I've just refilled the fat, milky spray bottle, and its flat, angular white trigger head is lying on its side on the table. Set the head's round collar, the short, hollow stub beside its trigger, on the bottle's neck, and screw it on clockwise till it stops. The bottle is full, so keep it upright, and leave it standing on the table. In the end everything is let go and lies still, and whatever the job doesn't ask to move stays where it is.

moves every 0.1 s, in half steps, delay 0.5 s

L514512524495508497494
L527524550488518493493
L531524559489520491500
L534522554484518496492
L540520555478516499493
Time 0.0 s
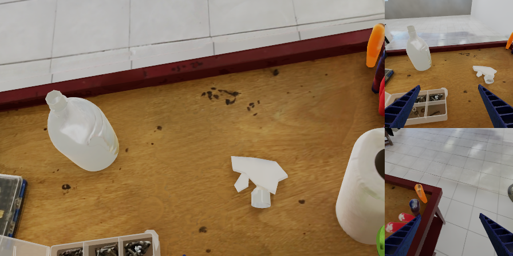C562 R574663366469562572592500539103e609655268 L456660287501528596600501499103e467598169

L542510551482514499500
L546508549478512502492
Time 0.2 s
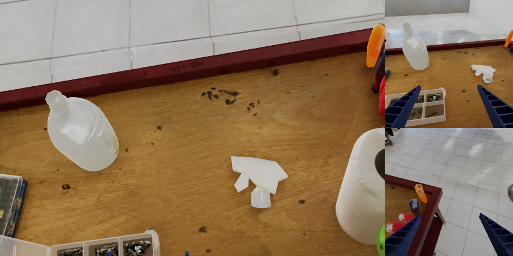C562 R574663366469562572592500539103e609655268 L459663292507532594600498493098e461599173

L549514548470512504492
L540502536482510504495
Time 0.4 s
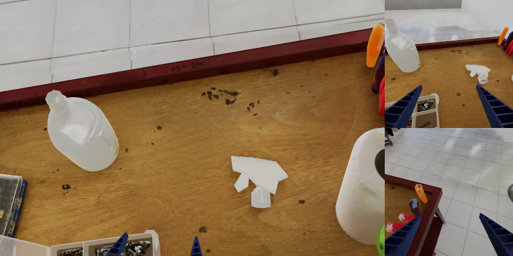C562 R574663366469562572592500539103e609655268 L462666299515540590599495486092e451599181

L536502529480506507492
L542512531468504507493
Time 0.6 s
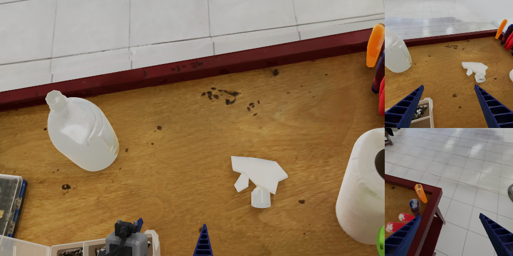C562 R574663366469562572592500539103e609655268 L466668304518547586598494482089e444599188

L548504536467506509489
L543506533467504509492
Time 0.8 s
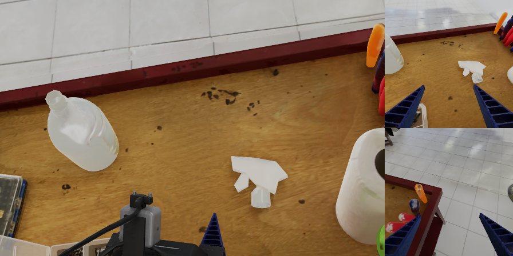C562 R574663366469562572592500539103e609655268 L471669308521555581598494479083e438598196

L542508528467504509488
L538508526466502511492
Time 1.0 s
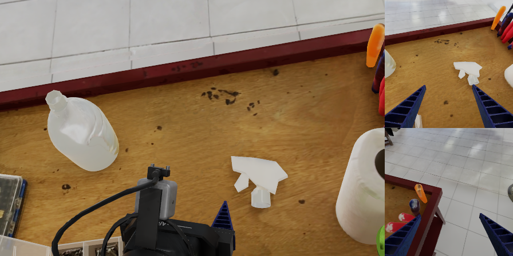C562 R574663366469562572592500539103e609655268 L474671310520564574598493479078e432597206

L534508521466500511489
L532508520467498509492
